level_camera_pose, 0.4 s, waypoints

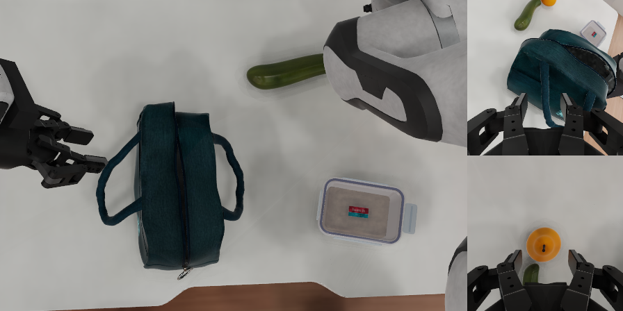R 248 891 362, 18 98 0, 7 -2 -100, 59. L -195 811 193, 64 77 5, 48 -34 -81, 43. Camera 1010, 0 97 22, 100 0 0
R562723341518598500507498400059 L451703298564577505548466419043

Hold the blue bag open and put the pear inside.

R564732341517598501507500400060 L459714298563578504548466419043
